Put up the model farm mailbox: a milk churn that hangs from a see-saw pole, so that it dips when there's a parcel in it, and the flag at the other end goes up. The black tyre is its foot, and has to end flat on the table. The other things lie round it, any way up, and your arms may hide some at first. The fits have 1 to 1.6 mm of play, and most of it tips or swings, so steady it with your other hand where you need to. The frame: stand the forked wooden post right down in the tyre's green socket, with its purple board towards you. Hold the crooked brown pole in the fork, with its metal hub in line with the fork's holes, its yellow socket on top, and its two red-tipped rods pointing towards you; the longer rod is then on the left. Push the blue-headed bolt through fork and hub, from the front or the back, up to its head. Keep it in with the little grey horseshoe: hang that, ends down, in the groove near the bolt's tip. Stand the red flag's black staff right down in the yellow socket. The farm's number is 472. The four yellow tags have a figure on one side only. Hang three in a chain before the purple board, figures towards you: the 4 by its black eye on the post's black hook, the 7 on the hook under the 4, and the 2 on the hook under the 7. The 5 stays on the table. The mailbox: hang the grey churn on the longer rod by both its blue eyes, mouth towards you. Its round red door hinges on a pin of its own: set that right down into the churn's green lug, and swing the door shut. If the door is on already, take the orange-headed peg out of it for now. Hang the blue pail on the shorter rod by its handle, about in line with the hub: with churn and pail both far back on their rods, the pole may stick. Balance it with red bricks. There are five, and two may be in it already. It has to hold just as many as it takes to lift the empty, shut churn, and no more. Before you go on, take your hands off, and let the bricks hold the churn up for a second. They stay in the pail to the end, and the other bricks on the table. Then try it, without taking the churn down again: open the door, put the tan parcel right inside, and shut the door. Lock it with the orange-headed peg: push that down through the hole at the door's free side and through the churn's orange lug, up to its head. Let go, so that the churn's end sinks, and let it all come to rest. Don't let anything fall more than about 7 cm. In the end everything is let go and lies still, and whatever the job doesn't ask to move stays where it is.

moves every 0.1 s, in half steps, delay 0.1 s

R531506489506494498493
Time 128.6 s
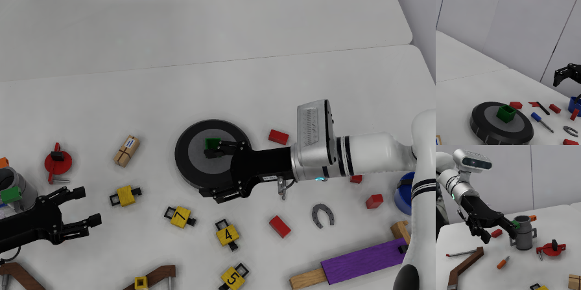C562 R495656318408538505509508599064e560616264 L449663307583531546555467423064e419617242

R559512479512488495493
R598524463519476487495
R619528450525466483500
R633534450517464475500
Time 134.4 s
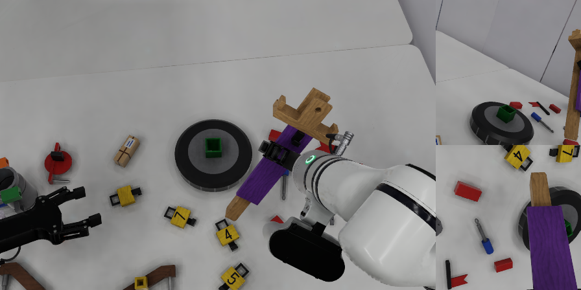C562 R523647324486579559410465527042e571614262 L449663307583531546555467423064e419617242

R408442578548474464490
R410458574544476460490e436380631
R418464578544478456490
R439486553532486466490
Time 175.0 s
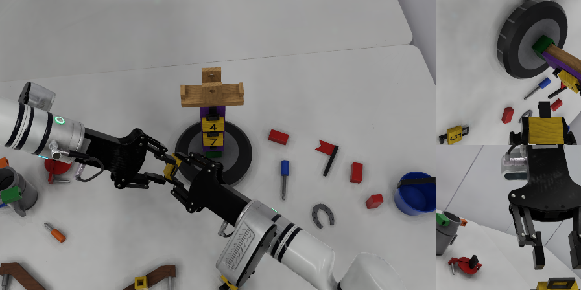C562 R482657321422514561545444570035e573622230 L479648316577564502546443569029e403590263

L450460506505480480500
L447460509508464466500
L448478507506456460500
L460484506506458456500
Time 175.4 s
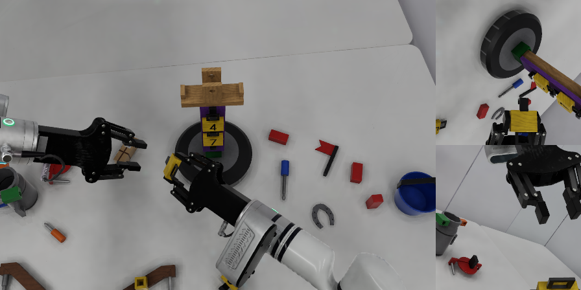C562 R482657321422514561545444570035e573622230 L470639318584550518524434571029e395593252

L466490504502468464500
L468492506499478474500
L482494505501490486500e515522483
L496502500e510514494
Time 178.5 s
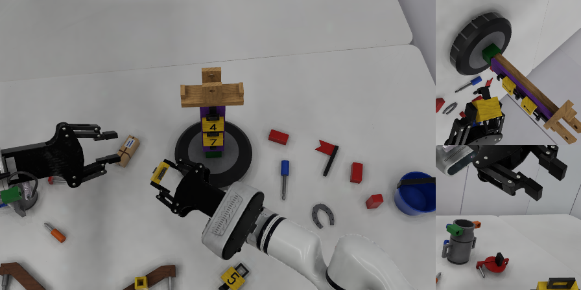C562 R476663320422531554550479584035e580618244 L463636320588530537494430571029e395603238

R506522498466512500490e522476549
R512522499466514500490e520474551
R518520503474514497490e517470555
R526520507476516495490e515468553
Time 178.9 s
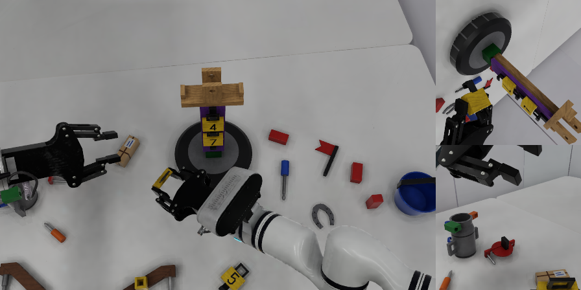C562 R478668319426543552558501581035e583614252 L463636320588530537494430571029e395603238

R532518510478518495490e514468549
R536516510478520497490e512468545
R537514512482520497490e510468541
R539512514484520497490e506470538
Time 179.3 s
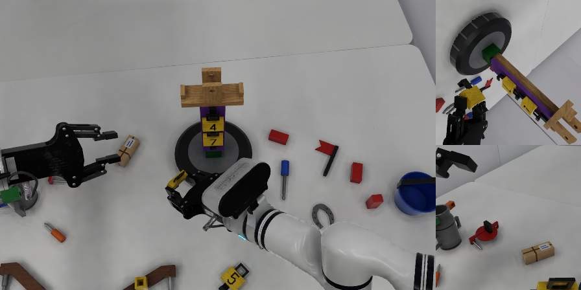C562 R485672320436554554570515569035e586607262 L463636320588530537494430571029e395603238

R539508514488518497490e506472532
R535504514490516498490e505474528
R529502513494514498490e503480522
R521500511496510498490e501486516
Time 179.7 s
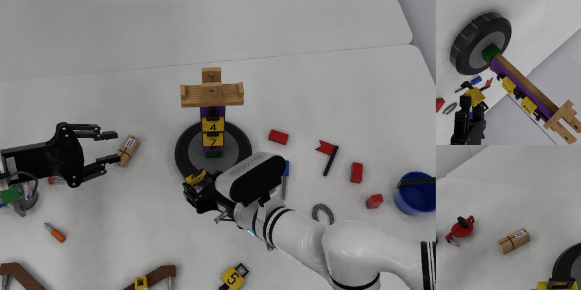C562 R491674322442559556578519560035e587602268 L463636320588530537494430571029e395603238

R514500507498506498490e502490510
R506500504e500496504
hold
hold
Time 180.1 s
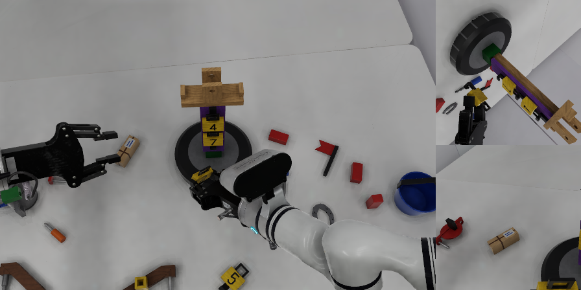C562 R493674323445561557580519556035e586601270 L463636320588530537494430571029e395603238

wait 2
R509512514500506492490
R521524529499514484490
R525532531499522476490
R525532527499526472490
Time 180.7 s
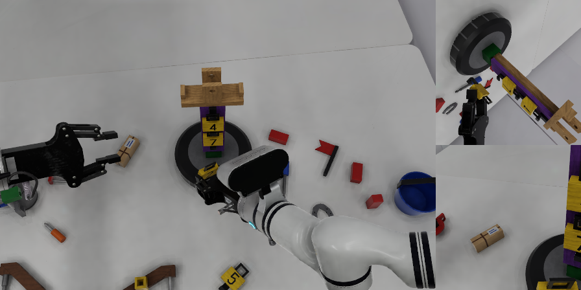C562 R497677327455565561586513550035e583601272 L463636320588530537494430571029e395603238

R511524525499520478490e442524507
R499514530499514486490e454518504
R497508518498508496490
R496502504
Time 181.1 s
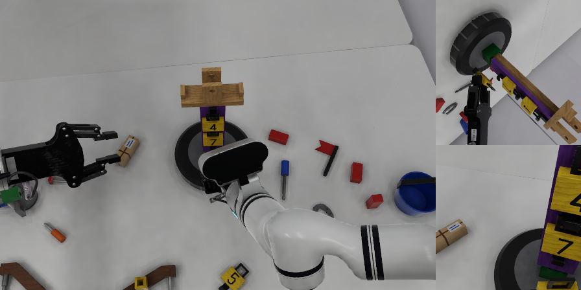C562 R500681333472570565592500538035e573605275 L463636320588530537494430571029e395603238

hold
hold
R499502512498500500490
R497502526496498498490
R499498526
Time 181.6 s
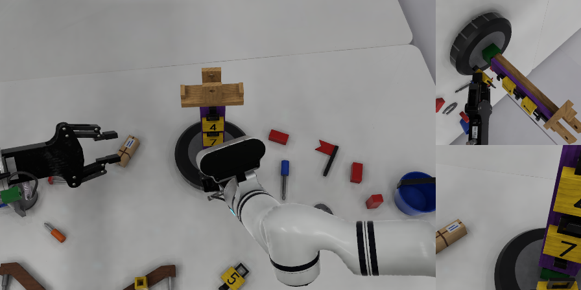C562 R499682334473572564592501538035e571604276 L463636320588530537494430571029e395603238

R499496518
R500500508
R500498504
hold
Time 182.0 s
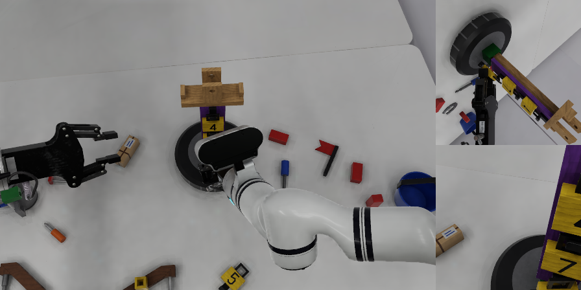C562 R499682337473572564592500539035e570602278 L463636320588530537494430571029e395603238

hold
R498500502
R494500502
R492500502
R490500500
R494500500500504500490
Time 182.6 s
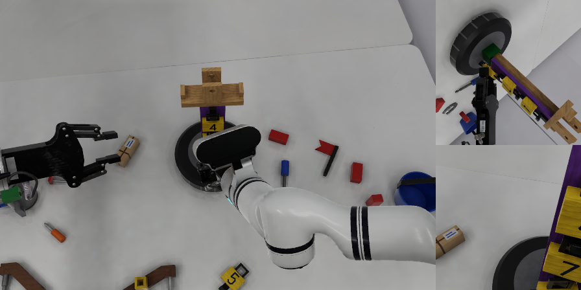C562 R498682337473572564592500539035e570602278 L463636320588530537494430571029e395603238

R498500502
R496500502500508502490
R498500504500514500490
R496502500500518500490
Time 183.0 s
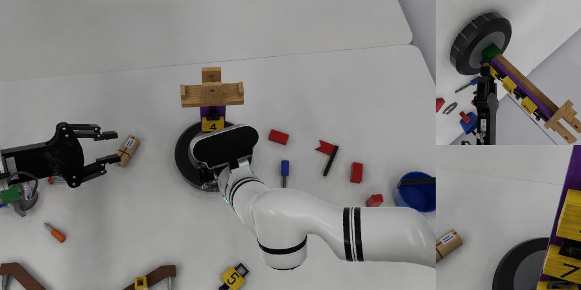C562 R498682338476572565594500534035e567604277 L463636320588530537494430571029e395604238

R496500500500522500490
R498500500500526500490
R496500500500528500490
R496502500500526500490
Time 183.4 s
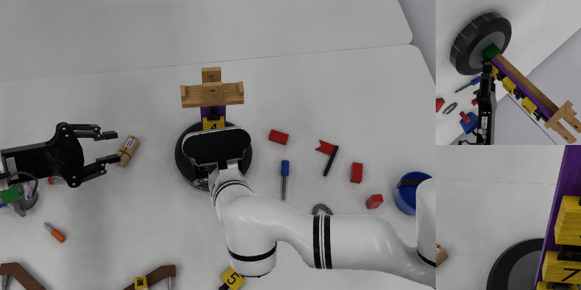C562 R498682339488572569599500517035e559607276 L463636320588530537494430571029e395604238

R496502500500522500490
R498500500500512500490
R498500498e487488513
R500508500e493486514
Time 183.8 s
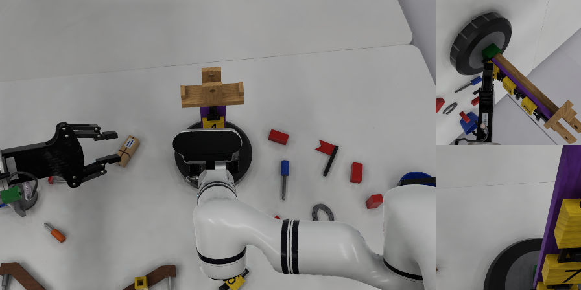C562 R498682338496572569600501505035e552608275 L463636320588530537494430571029e395604238

R502512504
R500508502
hold
hold
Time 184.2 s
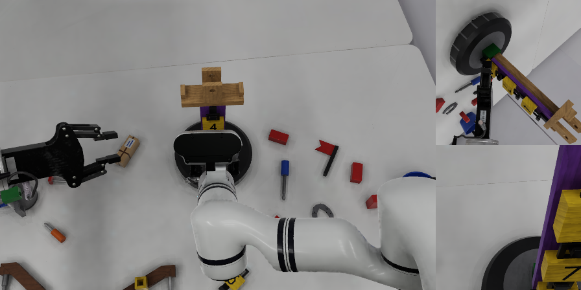C562 R498683339497572570600500505035e551607276 L463636320588530537494430571029e395604238

hold
hold
R500500498500500500514
R500500500500500500509
R500500500500500500506
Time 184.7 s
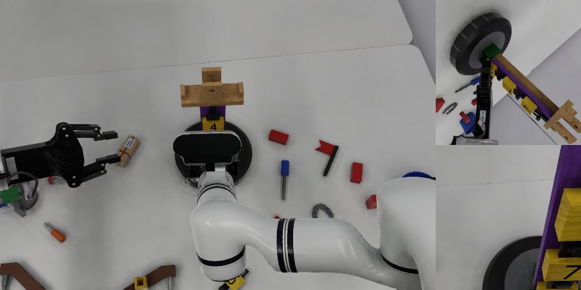C562 R498683339497572570600500505041e551607276 L463636320588530537494430571029e395604238

hold
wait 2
R501486486
R501470470
R512460463
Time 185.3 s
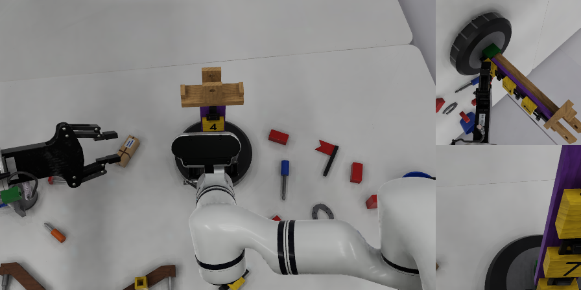C562 R498681337496572570600501505044e552607276 L463636320588530537494430571029e395604238

R522458463496500500500
R559464479486502497500e555468529
R592470493476504497500e582452534
R623480518468506494500
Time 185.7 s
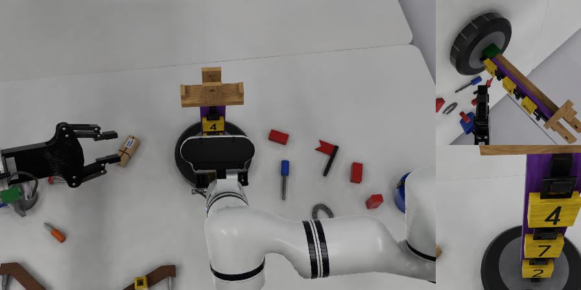C562 R504674329496577564600501505044e560603279 L463636320588530537494430571029e395604238

R633492525460506494500
R641500529468506496500
R637500529478504499500
R639514525490500500500
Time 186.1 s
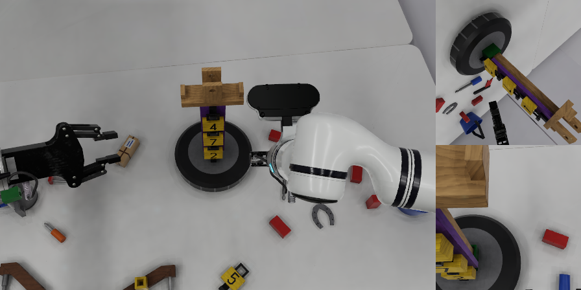C562 R529673333499590544600499505044e579591282 L463636320588530537494430571029e395604238

R637516529504498502500
R621536526504498502500
R603550531500498500500
R561548527
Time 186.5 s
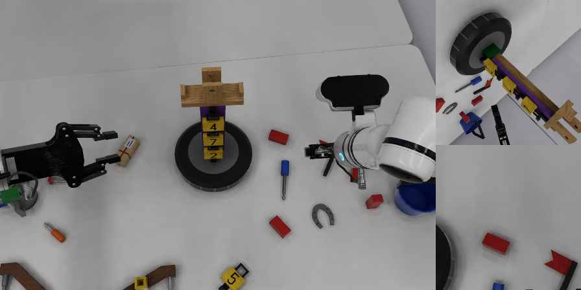C562 R553678339497590543600500508044e595586274 L463636320588530537494430571029e395604238

R535542522
R508524510
R502508502
R498500500
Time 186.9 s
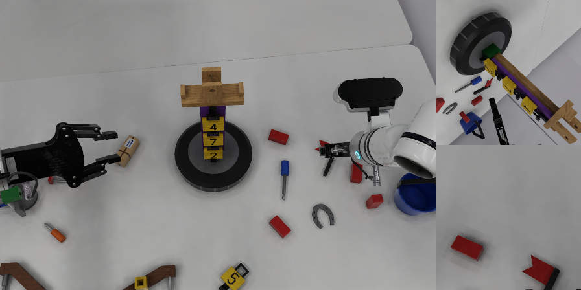C562 R559685343497590543600500508044e595588273 L463636320588530537494430571029e395604238

hold
hold
R499514520498500500500
R496528542
R490534550
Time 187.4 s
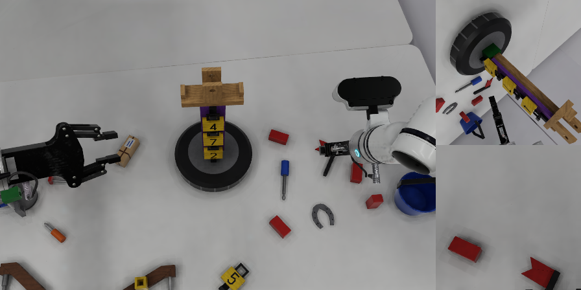C562 R560687345497591542600499508044e593589274 L463636320588530537494430571029e395604238

R488538545
R490540532
R491538522
R491532514
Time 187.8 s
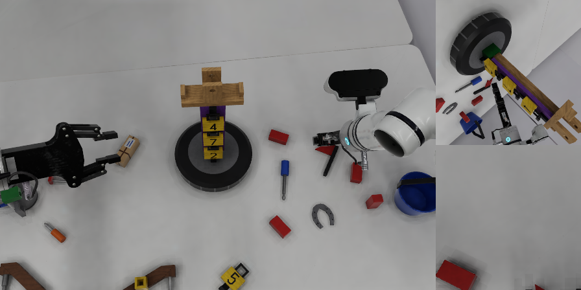C562 R559695353497591542600499508044e585593278 L463636320588530537494430571029e395604238

R493526512
R496514490
R502504468
R512502459
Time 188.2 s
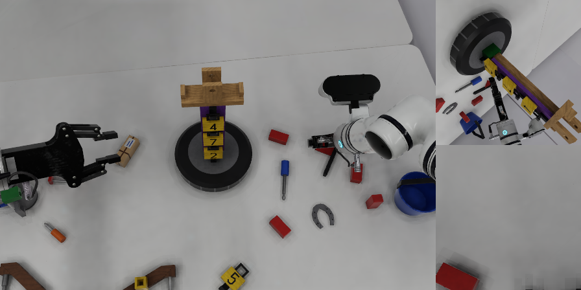C562 R557699352496590542600501508044e582595278 L463636320588530537494430571029e395604238

R520502459
R513484473
R509468484
R506460490
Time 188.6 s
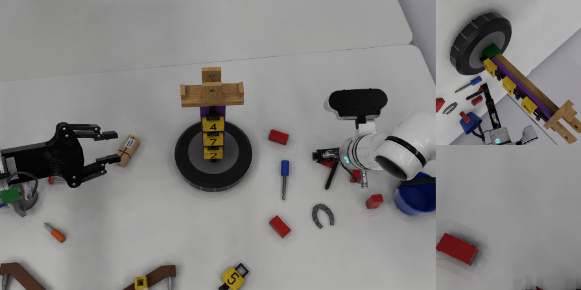C562 R559696346496591542600500508044e589594274 L463636320588530537494430571029e395604238

R507462484
R509478488
R508492498
R506500500
